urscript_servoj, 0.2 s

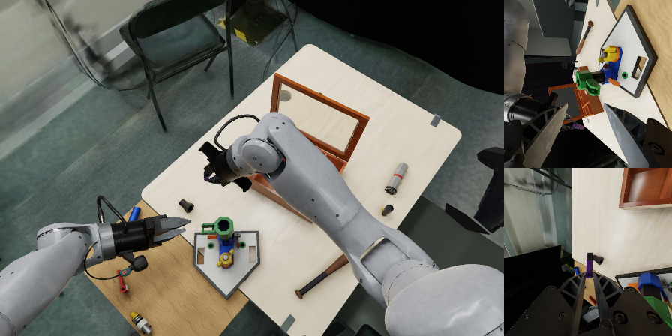R joints -75 -69 75 -95 130 14 -74, 473 -109 148, 36 43 -83, -75 -39 -53, 9. L joints 26 -59 22 -57 64 -39 49, 402 -9 132, -13 -93 -35, 14 33 -93, 56. Camera 91 -19 902, 41 -23 -88, -48 -88 0
servoj([-1.3147, -1.2027, 1.3125, -1.6560, 2.2634, 0.2523, -1.2975]) # right
rq_move(226) # right
servoj([0.4621, -1.0250, 0.3778, -1.0019, 1.1093, -0.6851, 0.8487]) # left
rq_move(73) # left

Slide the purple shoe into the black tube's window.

servoj([-1.3552, -1.2075, 1.3521, -1.7000, 2.3454, 0.1079, -1.3325]) # right
rq_move(255) # right
servoj([0.4621, -1.0250, 0.3780, -1.0013, 1.1102, -0.6845, 0.8500]) # left
rq_move(68) # left
